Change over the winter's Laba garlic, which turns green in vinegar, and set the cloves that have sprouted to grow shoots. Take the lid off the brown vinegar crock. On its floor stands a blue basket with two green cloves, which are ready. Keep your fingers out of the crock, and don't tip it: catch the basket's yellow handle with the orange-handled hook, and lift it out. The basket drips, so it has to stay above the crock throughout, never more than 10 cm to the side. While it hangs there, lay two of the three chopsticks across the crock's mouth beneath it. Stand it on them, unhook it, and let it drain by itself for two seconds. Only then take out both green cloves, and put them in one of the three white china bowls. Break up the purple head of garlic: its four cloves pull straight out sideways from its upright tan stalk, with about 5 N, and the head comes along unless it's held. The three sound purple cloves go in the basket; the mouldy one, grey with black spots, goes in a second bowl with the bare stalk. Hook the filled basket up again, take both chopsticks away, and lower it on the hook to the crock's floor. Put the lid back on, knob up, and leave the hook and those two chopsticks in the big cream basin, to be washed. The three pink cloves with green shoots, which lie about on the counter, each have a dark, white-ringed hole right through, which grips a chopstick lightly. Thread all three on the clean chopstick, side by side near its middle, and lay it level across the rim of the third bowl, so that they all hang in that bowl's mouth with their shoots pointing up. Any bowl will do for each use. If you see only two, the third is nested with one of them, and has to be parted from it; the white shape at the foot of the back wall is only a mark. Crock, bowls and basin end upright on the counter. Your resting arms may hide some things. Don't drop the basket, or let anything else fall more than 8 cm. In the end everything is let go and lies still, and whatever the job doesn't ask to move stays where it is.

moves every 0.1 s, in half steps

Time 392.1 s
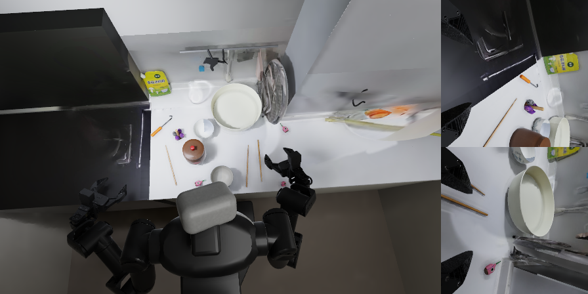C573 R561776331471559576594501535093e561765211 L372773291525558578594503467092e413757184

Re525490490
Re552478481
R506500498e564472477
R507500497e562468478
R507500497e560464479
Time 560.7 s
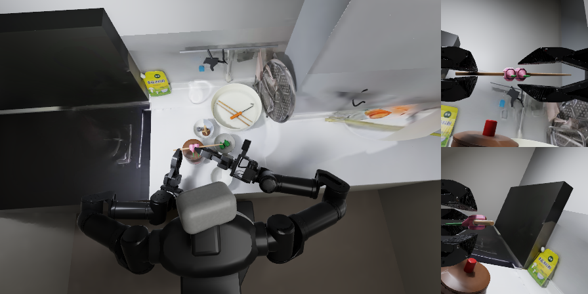C573 R466743322410504544522591536038e606724265 L448748323523459588521591536006e368732250

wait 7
R510504484
R520508468
R547512447
R568512432
R592506438511490486500
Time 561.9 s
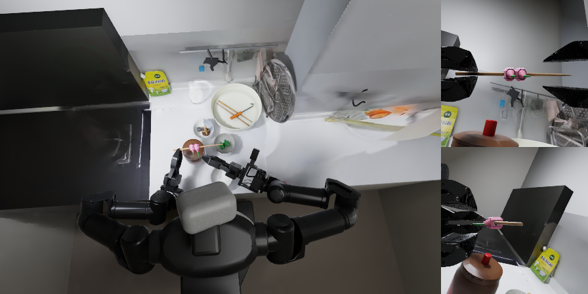C573 R477745310409505541522590538038e612714254 L448748323523459588521591536006e368732250

R607494451526480471500
R626486478532482466500
R628488483530482468500
R632494485529482469500
R635498488529484472500
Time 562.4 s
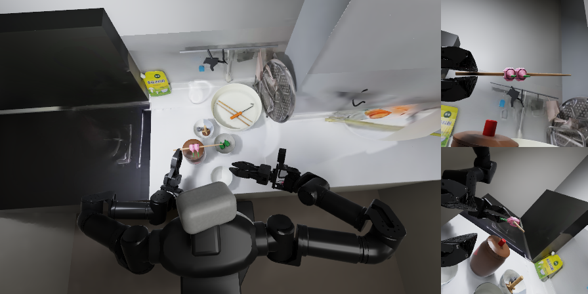C573 R509744301406521526533569564038e618683230 L448748323523459588521591536006e368732250

R635500488529484472500
R635502486527484470500
R636502487527486470500
R635502486527486470500
R634504484526484471500
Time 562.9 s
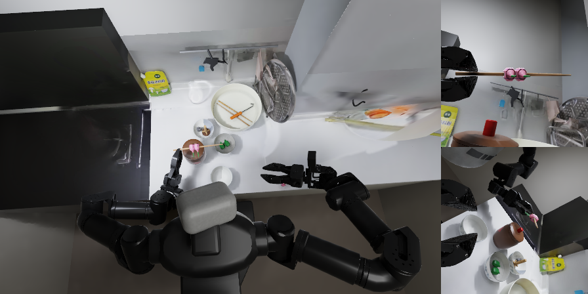C573 R543744295410540517534541585038e612670214 L448748323523459588521591536006e368732250

R634508484526484471500
R634522484526484471500
R631532481526484471500
R615558484524486475500
R602580486522488477500
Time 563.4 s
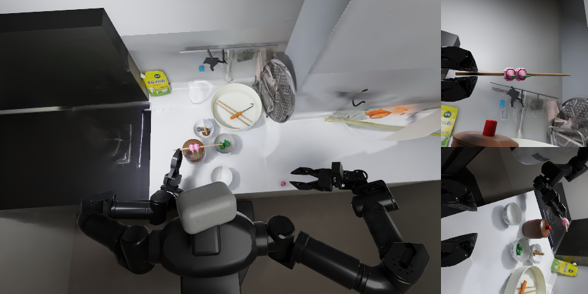C573 R572752290419556515527514595038e611672209 L448748323523459588521591536006e368732250

R565608488515490483500e523544535
R537622495510494490500e528550550
R512632493503494495500
R506634495501498494500
R502612496502498496500
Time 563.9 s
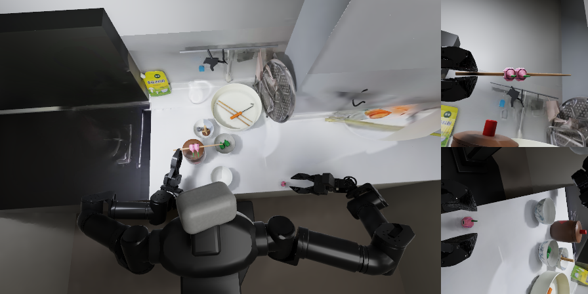C573 R581786289424563515521501598038e618686223 L448748323523459588521591536006e368732250

R502590496502498496500
R503548497
R500512497
R504498502
R504498502
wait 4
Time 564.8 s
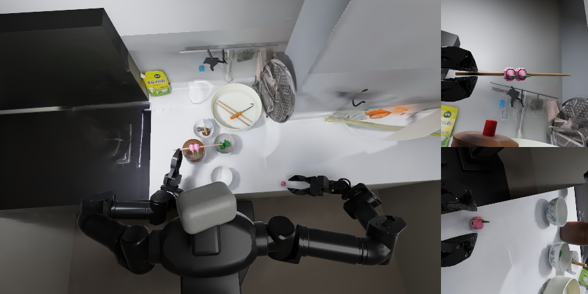C573 R582794289425565515520500598038e619691228 L448748323523459588521591536006e368732250

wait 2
R494510502
R488520504
R481528505498502501500
R478530505
R481530502
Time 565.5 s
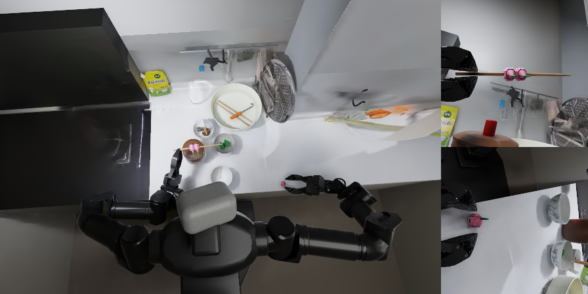C573 R578799291425564517522500598038e619694231 L448748323523459588521591536006e368732250

R484526500
R490516498500500500462
R496508495500500500462
R500504497500500500473
R500504497499500498476
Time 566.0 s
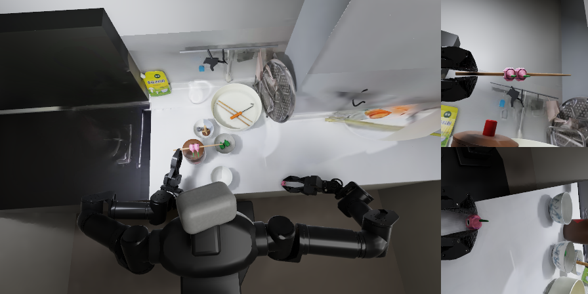C573 R577801291425564517522499598025e619695232 L448748323523459588521591536006e368732250

R497504497499500498476
R497504497498500501476
hold
R500504497
hold
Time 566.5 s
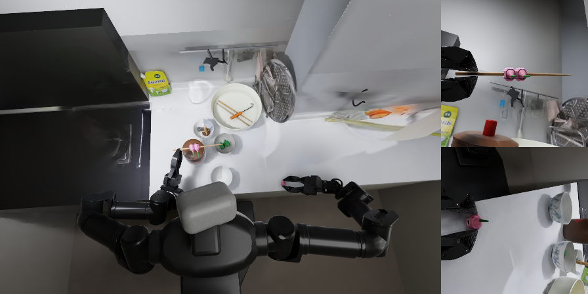C573 R577801291425564517522500598025e619695232 L448748323523459588521591536006e367731249

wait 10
R497480500 L499500511484502500494
R494458499 L498502523467504501494
R461434524503494500490 L496494529453506499494
R427424549503490500490 L495494535445508499494
R401416562505486503490 L496484537445508499494
